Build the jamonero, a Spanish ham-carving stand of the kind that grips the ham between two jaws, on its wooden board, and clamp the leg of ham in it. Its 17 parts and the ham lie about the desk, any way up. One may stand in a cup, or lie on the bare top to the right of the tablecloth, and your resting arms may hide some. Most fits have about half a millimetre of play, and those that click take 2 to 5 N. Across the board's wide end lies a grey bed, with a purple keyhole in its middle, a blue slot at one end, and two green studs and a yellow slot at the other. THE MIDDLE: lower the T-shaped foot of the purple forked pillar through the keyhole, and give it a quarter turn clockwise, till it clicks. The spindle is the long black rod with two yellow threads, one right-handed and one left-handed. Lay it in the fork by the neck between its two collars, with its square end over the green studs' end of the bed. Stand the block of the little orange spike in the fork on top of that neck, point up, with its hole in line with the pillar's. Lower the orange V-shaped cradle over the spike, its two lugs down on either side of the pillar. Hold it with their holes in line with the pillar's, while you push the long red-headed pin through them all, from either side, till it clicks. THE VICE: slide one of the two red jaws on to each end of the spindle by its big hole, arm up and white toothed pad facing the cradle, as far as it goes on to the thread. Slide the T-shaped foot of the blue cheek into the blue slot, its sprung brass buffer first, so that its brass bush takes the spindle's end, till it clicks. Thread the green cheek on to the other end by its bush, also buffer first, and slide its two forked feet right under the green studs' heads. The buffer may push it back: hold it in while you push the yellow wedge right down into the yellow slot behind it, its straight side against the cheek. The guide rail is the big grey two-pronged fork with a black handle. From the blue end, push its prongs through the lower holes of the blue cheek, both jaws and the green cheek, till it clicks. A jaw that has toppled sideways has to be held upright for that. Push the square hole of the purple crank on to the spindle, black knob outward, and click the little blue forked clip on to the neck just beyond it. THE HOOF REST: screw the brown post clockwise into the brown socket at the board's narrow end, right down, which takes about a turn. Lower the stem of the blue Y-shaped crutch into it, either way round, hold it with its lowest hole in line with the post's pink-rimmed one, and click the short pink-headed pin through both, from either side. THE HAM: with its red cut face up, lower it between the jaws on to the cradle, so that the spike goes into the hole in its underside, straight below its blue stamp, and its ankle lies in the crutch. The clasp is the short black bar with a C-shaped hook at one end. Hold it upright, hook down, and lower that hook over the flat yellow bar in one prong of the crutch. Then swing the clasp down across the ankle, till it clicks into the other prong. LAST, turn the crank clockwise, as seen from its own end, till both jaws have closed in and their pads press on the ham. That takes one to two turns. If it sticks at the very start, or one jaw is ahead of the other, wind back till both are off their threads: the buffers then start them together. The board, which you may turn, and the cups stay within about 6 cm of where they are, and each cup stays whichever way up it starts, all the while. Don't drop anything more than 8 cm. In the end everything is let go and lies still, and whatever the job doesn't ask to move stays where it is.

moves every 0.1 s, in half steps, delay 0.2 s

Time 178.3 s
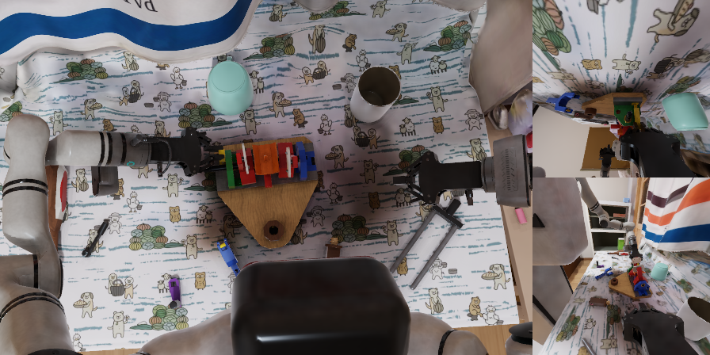C578 R556706291417555504501494600000e624642238 L480721307584553511488500599011e422663249

hold
hold
hold
hold
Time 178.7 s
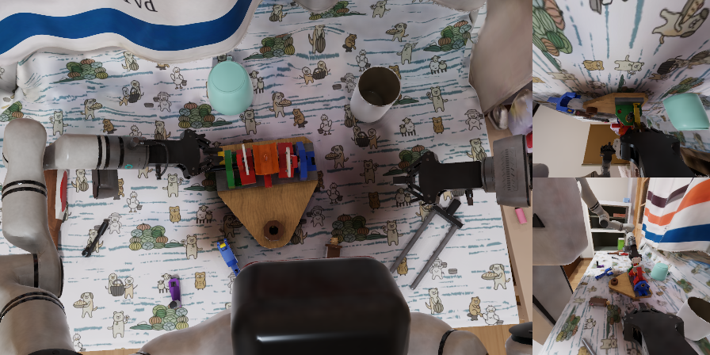C578 R556706291417555504501494600000e624642238 L480721306586551511487500599011e422663249

L500502500
L500504500
L499506502
L499508502
L500500500
L500500500500500500490
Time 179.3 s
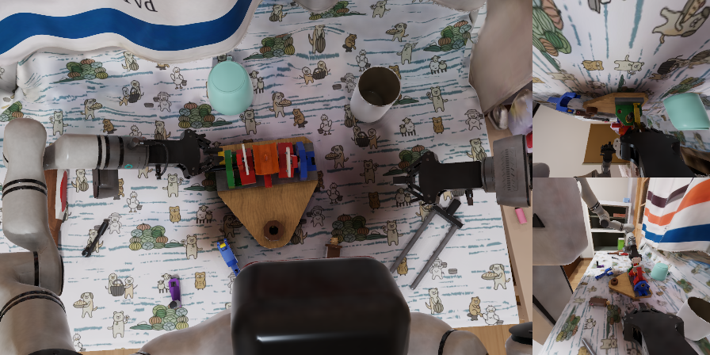C578 R556706291417555504501494600000e624642238 L480721306586550511488500599011e423663250

hold
hold
hold
hold
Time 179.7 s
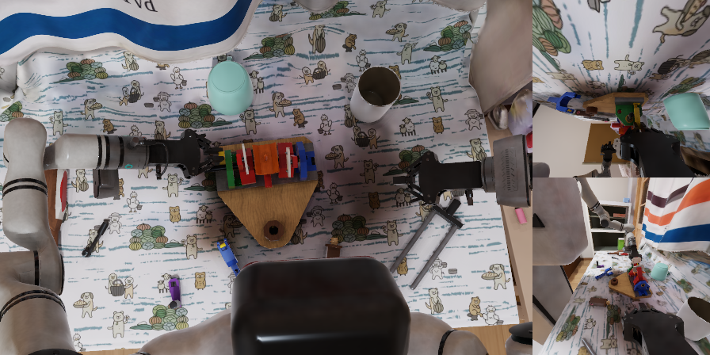C578 R556706291417555504501494600000e624642238 L480721306586550510488500599011e423663250

L498502499
L496504499
L496504501
L495504502
L496504505
